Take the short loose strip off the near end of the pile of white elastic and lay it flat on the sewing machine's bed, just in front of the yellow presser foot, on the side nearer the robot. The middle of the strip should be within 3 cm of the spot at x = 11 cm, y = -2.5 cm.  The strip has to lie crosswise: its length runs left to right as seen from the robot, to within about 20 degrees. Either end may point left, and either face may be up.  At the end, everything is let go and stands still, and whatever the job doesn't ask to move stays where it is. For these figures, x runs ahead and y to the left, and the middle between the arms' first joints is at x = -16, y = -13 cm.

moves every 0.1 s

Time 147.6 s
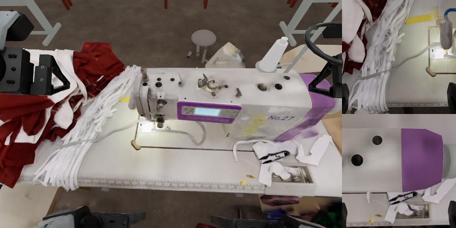C559 R579562302503588547600498496098 L431561307500588547600501497098

L496510497498501500493
L492521493495502501493
L485536488492504501489
L481542485491506502493
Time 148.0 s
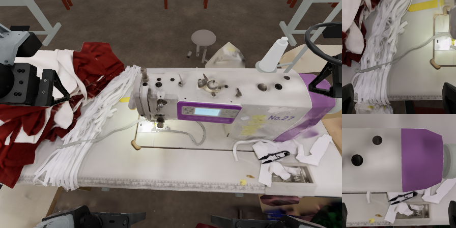C559 R579562302503588547600498496098 L428570304500592539600501497087

L476549482490509502489
L474554481489511502492
L470558479489512502489
L469560479488514502493
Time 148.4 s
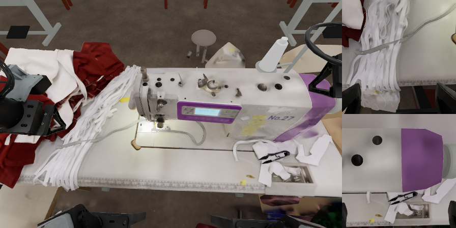C559 R579562302503588547600498496098 L419590295501597522600501493073

L469561480488514502489
L468564482487515503492
L472564485487514504489
L474562488488513504493
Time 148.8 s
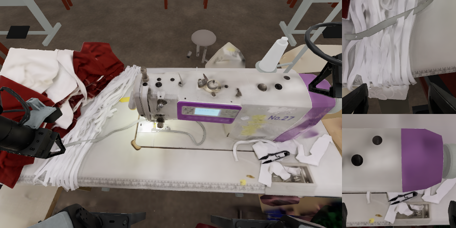C559 R579562302503588547600498496098 L411609288503600507599498484060

L480552494492511504489
L484545497495508504492
L489532500499505504489
L492523502500503503493
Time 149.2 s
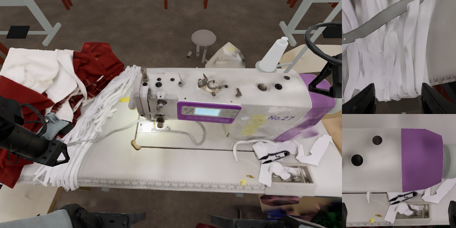C559 R579562302503588547600498496098 L407626286501600499597499476045

L494512502
L496506501
L498503499
L500503497
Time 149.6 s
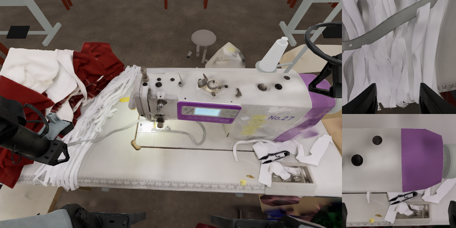C559 R579562302503588547600498496098 L406627287498600501597502475043

L501503495
L502503495
L502502496
L502501498
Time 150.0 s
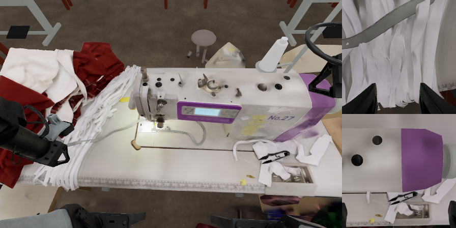C559 R579562302503588547600498496098 L406628286499600500597501475043

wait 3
L500503500500500500492
L499506500500500499492
L498507500
L497508501500500500493
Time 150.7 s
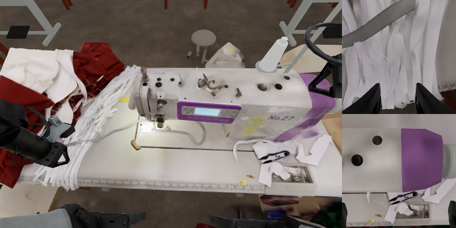C559 R579562302503588547600498496098 L406630286500600498597499475034

L497508503501500501493
L497507503
L497507503502500501492
L497507504502500501492
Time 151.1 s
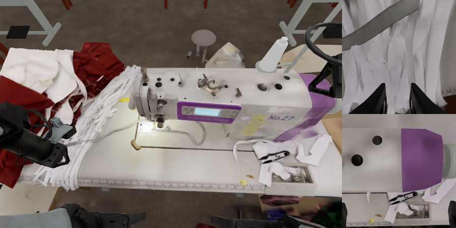C559 R579562302503588547600498496098 L405632286500600498597500475023

L497507503
L498507503
L498507503
L498507503
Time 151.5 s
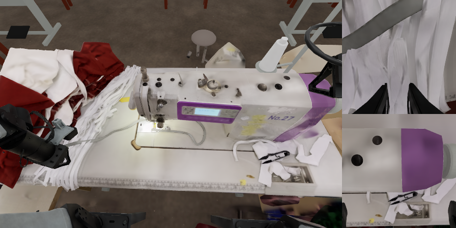C559 R579562302503588547600498496098 L405635285500600498597500475021

L498508504
L498508504
L498508503
L500500500500500500500
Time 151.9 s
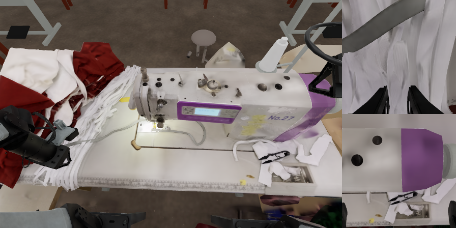C559 R579562302503588547600498496098 L405636285500600498597500475021

L500500500
hold
hold
L499501501501500500479
L499503501500500500479
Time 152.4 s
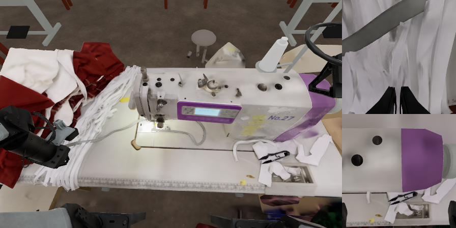C559 R579562302503588547600498496098 L405636286500600498597500475007

L500503501500500500493
L500503501500500500493
L498500494500500500493
L496496488
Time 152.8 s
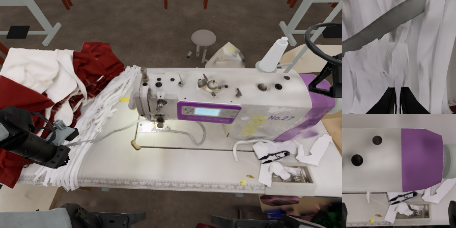C559 R579562302503588547600498496098 L405636285500600499597499474007

L495491486
L496486485
L500477489
L502469494
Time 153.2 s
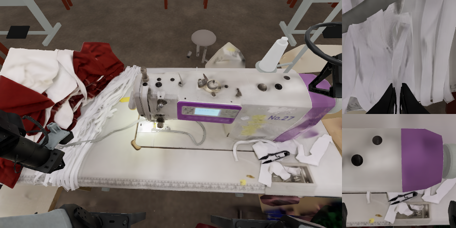C559 R579562302503588547600498496098 L404633281501600498597499475007

L501472499
L499479502
L500489500
L500492500
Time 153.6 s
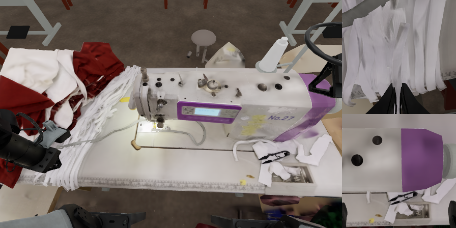C559 R579562302503588547600498496098 L404629281501600497597498475007

L499492501
L497493503
L497494503
L498497502
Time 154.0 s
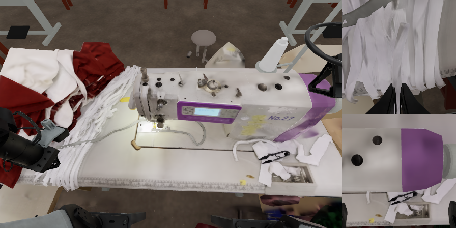C559 R579562302503588547600498496098 L404627281500600498597499474007

hold
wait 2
L508499501503504502493
L516498501504509503493
L529498502507516505493
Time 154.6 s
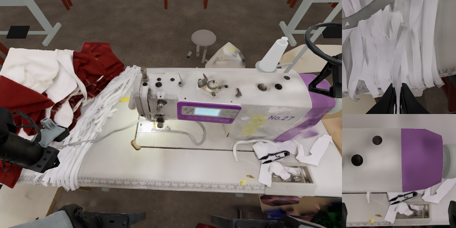C559 R579562302503588547600498496098 L406625282497600502595503470007

L539501502508521505493
L547502504509525506493
L551502506511527507493
L553502509512529508493
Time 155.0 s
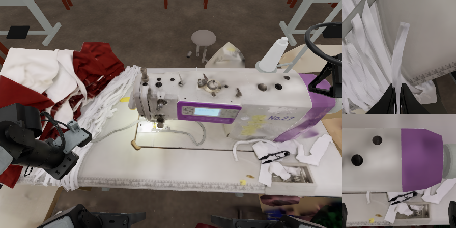C559 R579562302503588547600498496098 L422623282492599514582514444007

L553503509512529508493
L551504511512527509493
L550505512513525509493
L549505515514524509493
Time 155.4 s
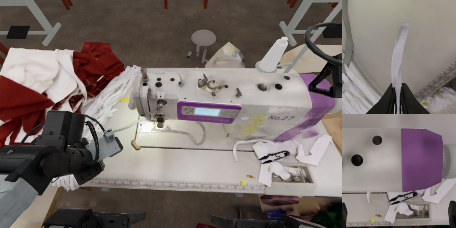C559 R579562302503588547600498496098 L441623284493595530553529420007

L548505517515523508493
L547505521516522508493
L548505524517522508493
L549506528517523508493
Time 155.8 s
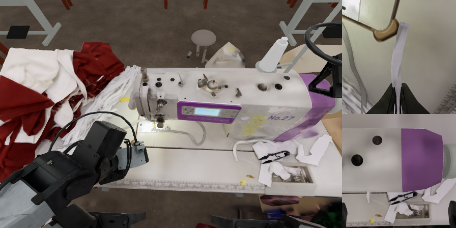C559 R579562302503588547600498496098 L458624287497590544522543413007

L550507531518524508493
L548508534515517504493
L547509536512510502493
L540509537510503499493
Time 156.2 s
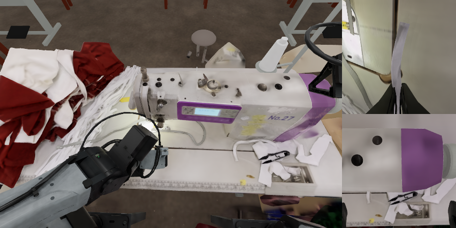C559 R579562302503588547600498496098 L470630293498587549500549413007

L538506539509501496493
L528504535509499494493
L521506530508499494493
L514507523507500495493
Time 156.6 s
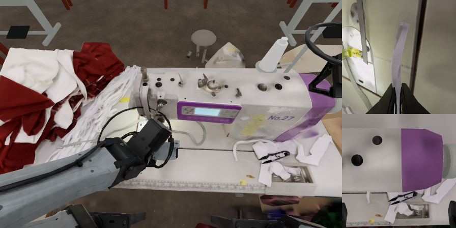C559 R579562302503588547600498496098 L477633300499585552500552415007

L510509519506500496493
L508507515505500497493
L507508512504500497493
L505507508503500498493
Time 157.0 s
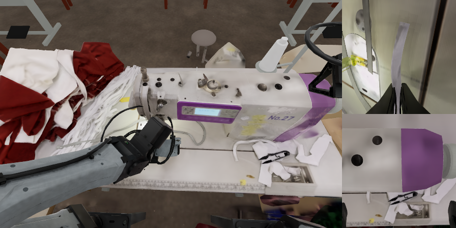C559 R579562302503588547600498496098 L478635304500584554501554416007

L504507506503500498493
L503506504502500498514
L502506503502499498512
L501506502501499499510
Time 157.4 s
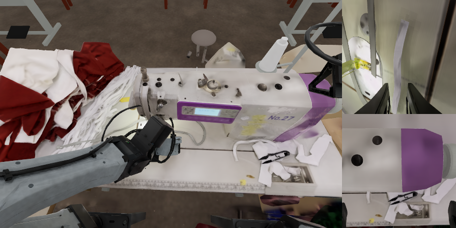C559 R579562302503588547600498496098 L479635305501583555501555417019

L501506501
L501506501
L501506501
L500499496
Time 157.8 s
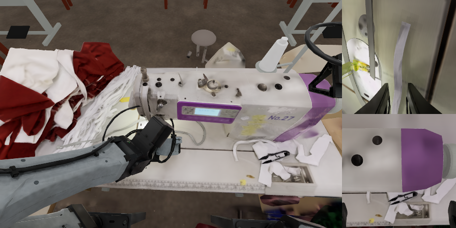C559 R579562302503588547600498496098 L479636305501583555501555417019

L500492490
L499481481501499499507
L499471474501499499507
L497468467500499500514
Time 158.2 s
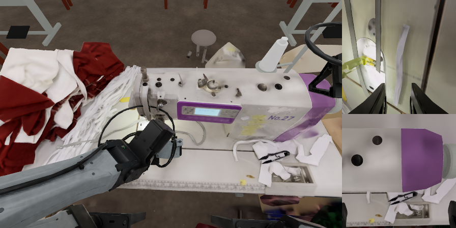C559 R579562302503588547600498496098 L481630301504582558502558418028

L493471464498498502510
L491478468497497503514
L491481475497497503510
L492487486498497503505
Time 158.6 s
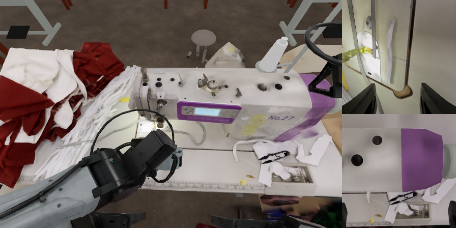C559 R579562302503588547600498496098 L480623292504582556501556417045

L494491493499497502500
L496494497
L499494499
L501493500
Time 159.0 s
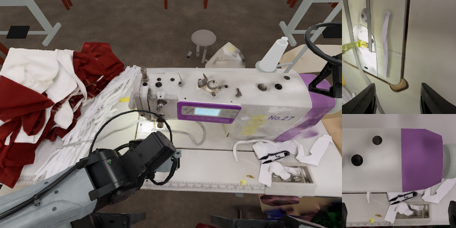C559 R579562302503588547600498496098 L478623291501583555502555417045

L502492500
L502493500
L501495500
L500498500
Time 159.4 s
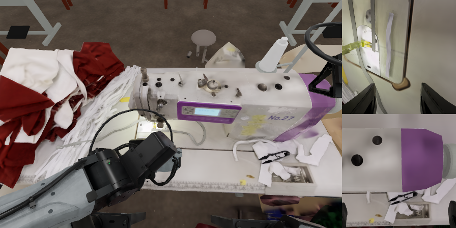C559 R579562302503588547600498496098 L478622291501583556503556417045

hold
hold
hold
hold
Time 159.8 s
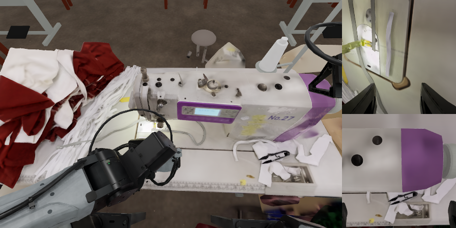C559 R579562302503588547600498496098 L478622291501583556503556417045

hold
hold
hold
hold
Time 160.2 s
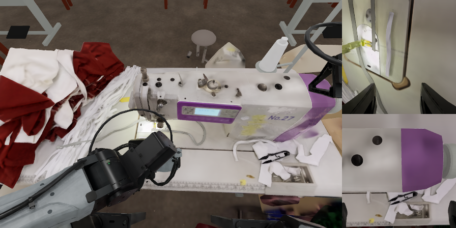C559 R579562302503588547600498496098 L478622291501583556503556417045

hold
hold
hold
hold
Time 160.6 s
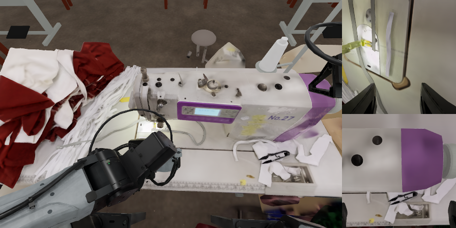C559 R579562302503588547600498496098 L478622291501583556503556417045

done
